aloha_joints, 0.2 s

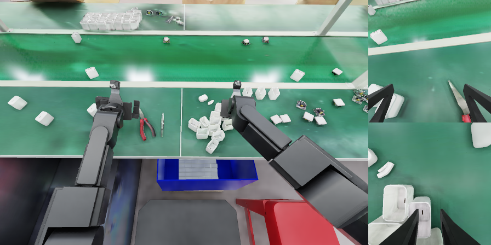R joints -24 16 42 -76 -31 -40 59, 595 -172 40, 42 -5 -90, -12 -99 0, 30. L joints 6 -9 -1 86 0 0 -36, 605 264 101, 83 8 -55, -2 -99 -16, 99. Torso joints 12. Base. Camera 216 26 621, 49 -1 -87, 0 -100 0
[0.096, -0.155, -0.024, 1.509, -0.004, -0.007, -0.620, 0.99, -0.410, 0.281, 0.726, -1.332, -0.545, -0.705, 1.022, 0.30, 0.012, 0.000, 0.000, 0.000]

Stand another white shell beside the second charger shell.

[0.096, -0.155, -0.024, 1.509, -0.004, -0.007, -0.620, 0.99, -0.410, 0.281, 0.722, -1.329, -0.546, -0.704, 1.021, 0.31, 0.012, 0.000, 0.000, 0.000]
